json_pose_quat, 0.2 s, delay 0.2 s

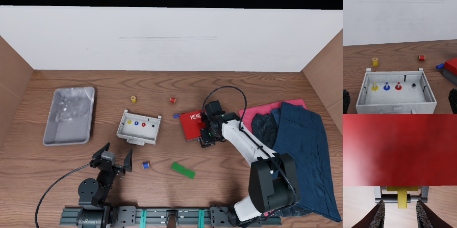R 321 -166 70, 11 3 -99, 27 -96 0, 28. L 235 208 193, 96 -25 -11, -25 -97 5, 91. Camera 41 18 876, 45 -1 -89, 0 -100 1
{"right": {"position": [0.321, -0.166, 0.070], "rotation": [0.008, -0.989, -0.138, -0.058], "gripper": 0.028}, "left": {"position": [0.235, 0.208, 0.193], "rotation": [0.101, 0.742, -0.077, 0.658], "gripper": 0.091}}

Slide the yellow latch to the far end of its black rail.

{"right": {"position": [0.323, -0.166, 0.060], "rotation": [0.008, -0.989, -0.138, -0.052]}}
